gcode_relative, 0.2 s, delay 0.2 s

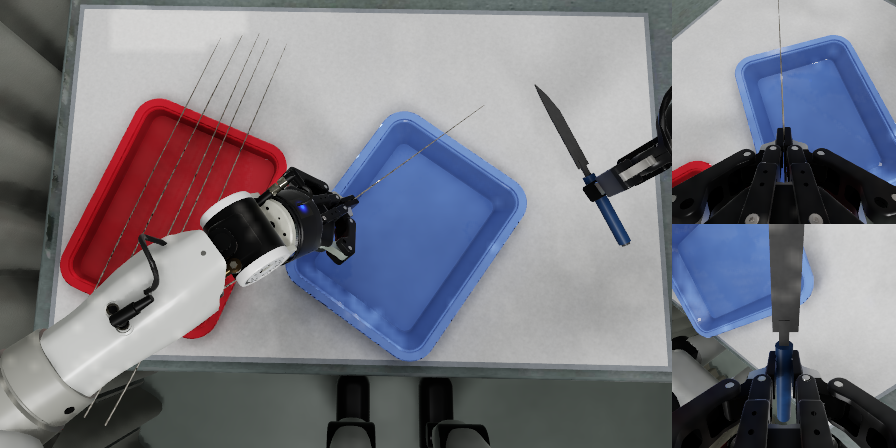R 436 -201 195, -23 32 -92, 47 -79 -40, 15. L 418 106 159, 34 -50 -80, -81 -59 3, 4. Camera 290 113 837, 15 1 -99, 2 -100 -1

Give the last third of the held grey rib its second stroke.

T1 G91 G1 X-0.3 Y0.9 Z-0.2 A0.2 B0.2 C0.0 S0.0
T2 G91 G1 X6.2 Y21.0 Z-8.2 A-1.3 B-1.5 C4.1 S1.6
